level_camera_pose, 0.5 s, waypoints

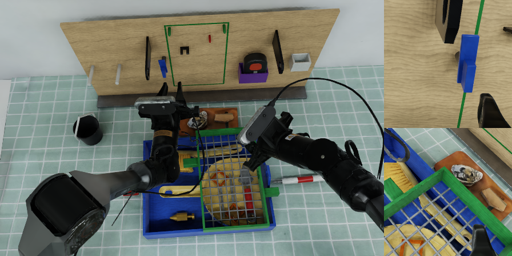R 99 678 321, -49 68 55, 63 -16 76, 34. L -75 684 453, 8 7 99, 99 -11 -7, 30. Camera 858, -4 89 45, 100 4 0
R525669330451568555563484576034 L481671363508507599599489493030

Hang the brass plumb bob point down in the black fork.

R528674293442581509508495600034 L507677340553552567579498439031
